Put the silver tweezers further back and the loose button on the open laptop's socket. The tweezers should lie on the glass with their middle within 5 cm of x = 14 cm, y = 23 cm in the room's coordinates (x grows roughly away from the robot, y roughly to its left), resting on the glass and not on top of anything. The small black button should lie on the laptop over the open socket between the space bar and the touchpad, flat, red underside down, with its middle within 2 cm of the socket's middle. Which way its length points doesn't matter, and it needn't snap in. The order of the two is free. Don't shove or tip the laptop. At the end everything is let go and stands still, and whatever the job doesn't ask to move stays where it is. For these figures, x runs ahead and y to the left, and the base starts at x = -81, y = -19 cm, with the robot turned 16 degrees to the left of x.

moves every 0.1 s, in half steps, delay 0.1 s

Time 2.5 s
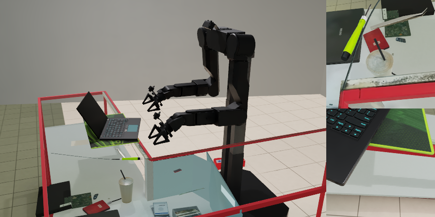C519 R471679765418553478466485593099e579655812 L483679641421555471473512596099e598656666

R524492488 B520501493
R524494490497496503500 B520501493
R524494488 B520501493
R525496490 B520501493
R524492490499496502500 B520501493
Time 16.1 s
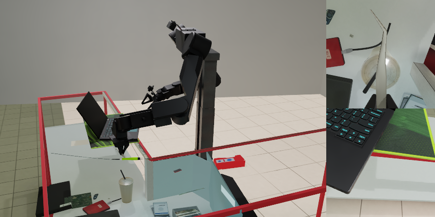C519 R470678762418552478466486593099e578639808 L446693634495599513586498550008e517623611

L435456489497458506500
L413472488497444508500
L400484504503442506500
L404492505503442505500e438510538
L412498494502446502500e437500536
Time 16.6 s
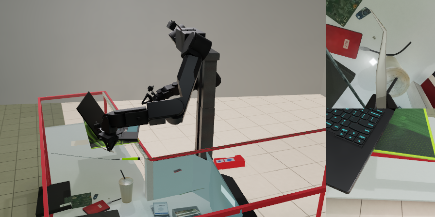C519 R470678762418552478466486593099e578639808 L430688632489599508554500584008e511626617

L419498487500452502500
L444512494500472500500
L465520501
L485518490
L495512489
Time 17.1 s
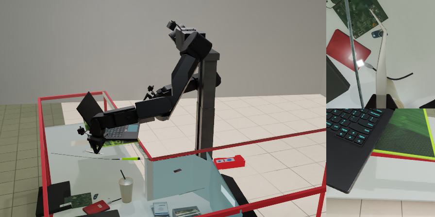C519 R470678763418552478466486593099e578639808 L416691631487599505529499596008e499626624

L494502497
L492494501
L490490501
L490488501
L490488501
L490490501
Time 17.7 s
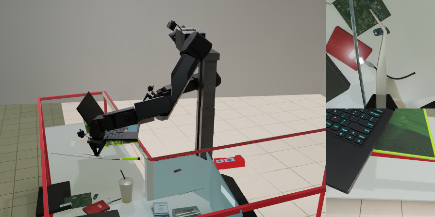C519 R470678763418552478466486593099e578639808 L416693630488599504528499596008e498626624

L494492499
L496496501
hold
hold
L498504500
L500510500
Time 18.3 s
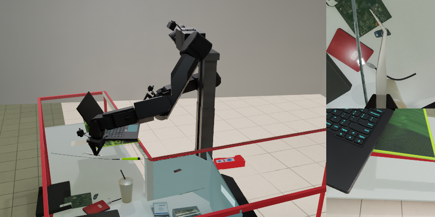C519 R470678763418552478466486593099e578639808 L415692630487599504529500596008e498625624

L502512500500500500534
L504514499500500498534
L504512499500500498522
L504508499500498498505
L502488500
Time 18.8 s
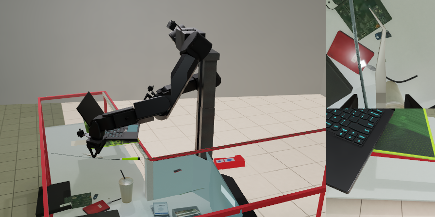C519 R470678763418552478466486593099e578639808 L415693630486599504530500595040e498625625

L502470500
L511444495
L526430485
L570454461500488502500
L607482440498478500500
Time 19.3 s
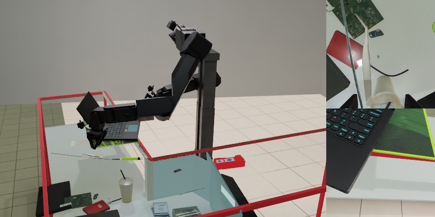C519 R470678763418552478466486593099e578639808 L417682633486599505530499596040e502626622

L629502439499472496506e625500438
L622500448499470496506e619486441
L619492443494474497506
L617496457500470498500
L621500456499468496500
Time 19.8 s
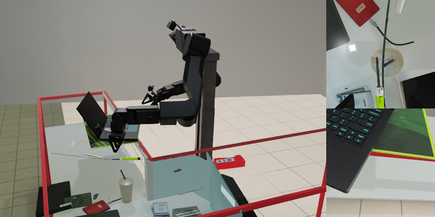C519 R470678763417552478466486593099e578639808 L442681621487599502506498600046e526627612

L617494451499470496500e603452457
L618490447498470498506e599436453
L622490435493472493506
L621498454499470494500
L617498457499470496500
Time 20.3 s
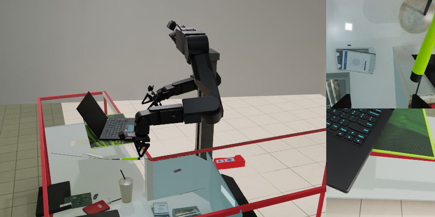C519 R470678763417552478466486593099e578639808 L474682610491600499473498596052e554617604

L619492451499470494500e589434484
L614488447497468496500e582430487
L615488441493476495500
L613492453499480496500
L604510459499488496500
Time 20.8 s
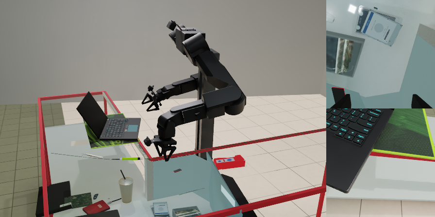C519 R470678763417552478466486593099e578639808 L502682599494600497448499586052e576607604

L583524465
L555538479
L540546485503492494500
L517528492
L507512495
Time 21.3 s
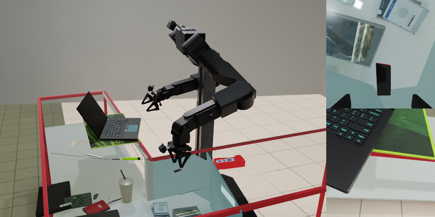C519 R470678763418552478466486593099e578639808 L516687593494600496447500585052e586602607

L503504496
L503504496
L504504497
L504504497
L504504497
hold
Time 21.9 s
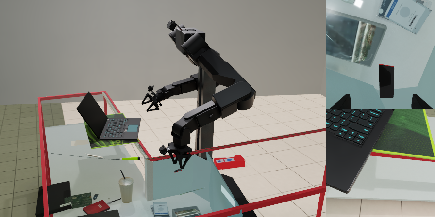C519 R470678763418552478466486593099e578639808 L516688593495600496446500584052e585603607

hold
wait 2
L497512506
L497520508
L497524510500498500500
L499520506
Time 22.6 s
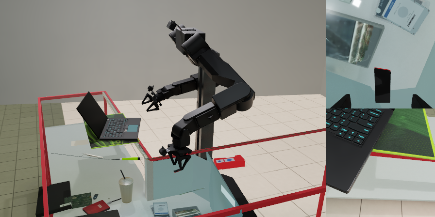C519 R470678763418552478466486593099e578639808 L515691594495600497445499584052e585604608

L500516502
L502516500
L503516496
L502518498
L500512498
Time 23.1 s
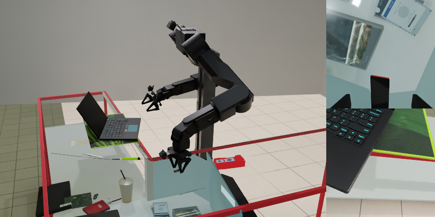C519 R470678763418552478466486593099e578639808 L515694595495600497444499583052e584607608

L502510498
L502510498
L505510497
L505510497
L505510497
L505510497
L505510497
L505510497
L505510497
L505510497
L505510497
L505510497
L505510497
L502506498
L500502500
L500502500498500498495
L500504500498500498495
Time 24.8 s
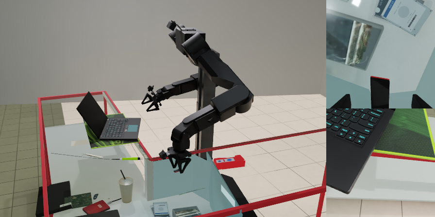C519 R470678762418552478466486593099e578639808 L515695595495600497444499583052e584607609

L500502502500500500492
L500502502500502500492
L500502502500502500492
L502502502500500500492
L500502502500500500492
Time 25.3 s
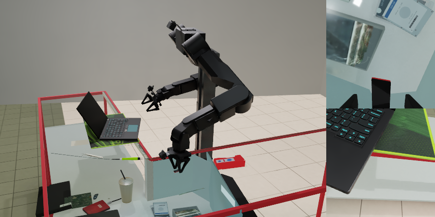C519 R470678762418552478466486593099e578639808 L515695594495600497444500583039e584608608

L502502502500500500492
L502502502500500500492
L502500502500500500492
L502500502500500500492
L502500502500500500492
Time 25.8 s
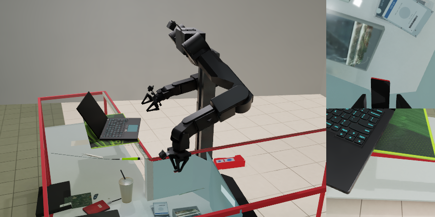C519 R470678762418552478466486593099e578639808 L515695594495600497444500583024e584608608

L502500500500500500492
L502500500500500500492
L500500500500500500493
L500500500500500500494
L502500500500500500495
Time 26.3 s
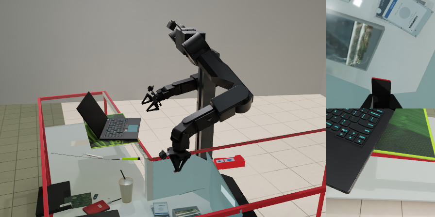C519 R470678762418552478466486593099e578639808 L515695594495600496444500583014e584608609

L500500500500500500495
L500492500500500500506
L500484500
L500472500
L499462496
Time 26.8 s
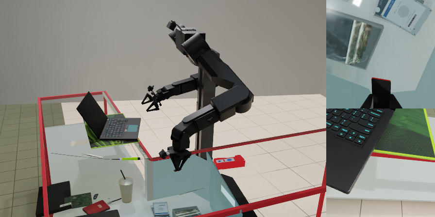C519 R470678762418552478466486593099e578639808 L516694595495600497444500583013e584607609

L495470495
L495484495
L495490493
L495492491
L497492492
L495492491
L497492492
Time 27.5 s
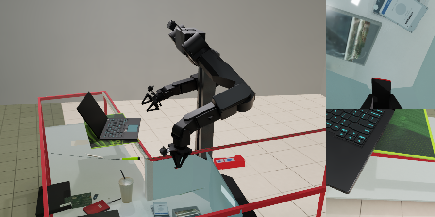C519 R470678762418552478466486593099e578639808 L516691596495600498443499582013e586606609

L497494494
hold
hold
hold
L490482517
L479464533
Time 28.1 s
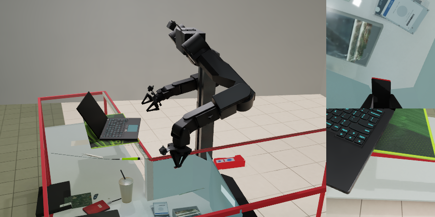C519 R470678762418552478466486593099e578639808 L516689595495600497443500582013e585605608

L448460572499514504500
L428466595497524504500
L410482623503528506500
L406488624503528508500
L412496627503526506500
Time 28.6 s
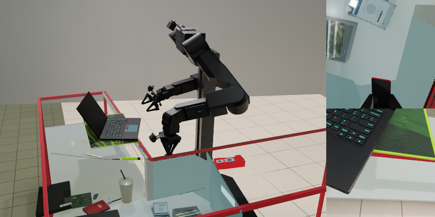C519 R470678762418552478466486593099e578639808 L503682614496600496453502588013e576610606

L415500632503526505500
L414504638507526505500e393570516
L416506640507526505500e382564520
L416500628501526504500
L414502638505526505500
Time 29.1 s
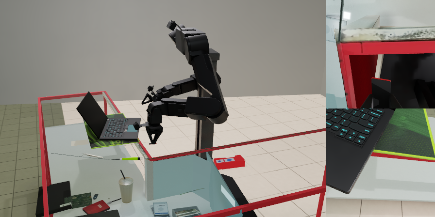C519 R470678762418552478466486593099e578639808 L484681642494600495473503596013e551623608

L414506638507524505500
L418506630504524503500e366538552
L416504624502524502500e348514548
L413500619497526504500
L414502623500516502500
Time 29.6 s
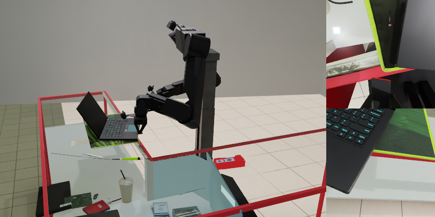C519 R470678762418552478466486593099e578639808 L465681672491600499493500600013e521633620

L418504630500512500500
L424508613500508502500
L432512596
L459528561e440494558
L473534537e451486534
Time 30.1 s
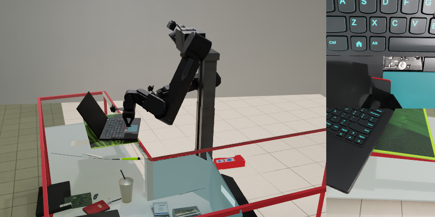C519 R470678763418552478466486593099e578639808 L450684699492600502499498600013e496635638

L475520509493502505500
L487518504
L493510507
L496504512e483492508
L496500514e483492508
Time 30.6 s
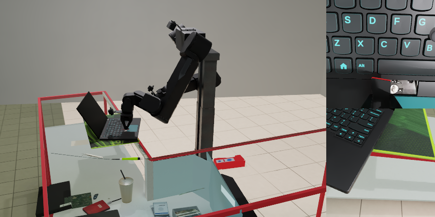C519 R470678763418552478466486593099e578639808 L446688700491600499498500600013e492633641

L489496509
L485492506
L487492506
L489494507
L493496507
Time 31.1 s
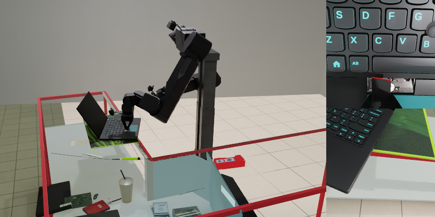C519 R470678763418552478466486593099e578639808 L447689701492600500499500600013e491633641

L497500506
L499500504
hold
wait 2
L497508506
L496514512
